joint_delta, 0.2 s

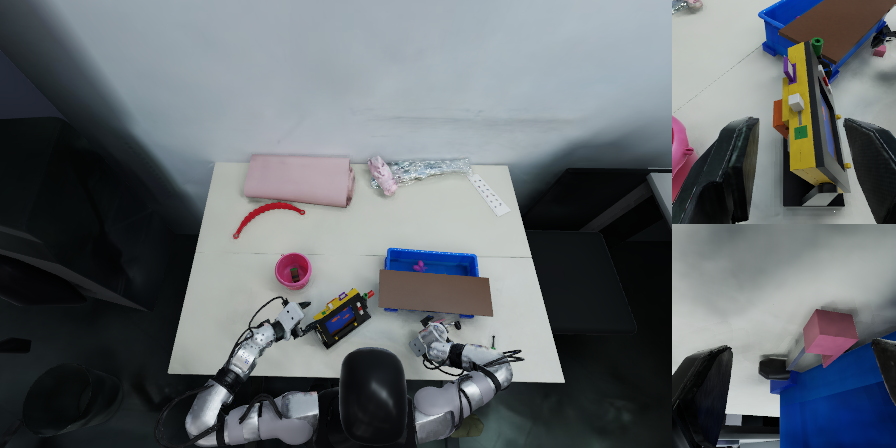R joints -64 -70 101 -22 -36 45 58, 236 -257 28, 27 -39 -88, 82 57 0, 80. L joints 29 85 23 -35 -69 9 -25, 238 133 206, 55 -72 -43, -79 -61 0, 50. Camera 15 51 1146, 47 3 -88, 4 -100 -1

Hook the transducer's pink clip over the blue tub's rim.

R508510497530512486482501 L500500500500500500500501
